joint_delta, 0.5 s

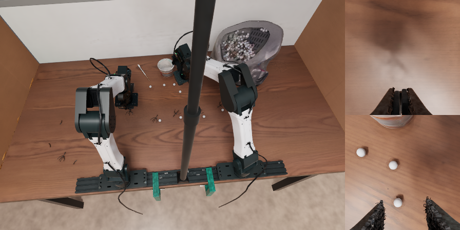R joints 25 121 93 -35 1 1, 470 -44 94, 42 16 -89, 38 -92 1, 34. L joints -6 103 65 -43 -2 -2, 348 225 59, 16 3 -99, -5 -100 -4, 2. Camera -199 43 879, 51 -3 -86, -8 -100 -2

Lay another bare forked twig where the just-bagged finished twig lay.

R510539438577494490499 L478568498555516509498
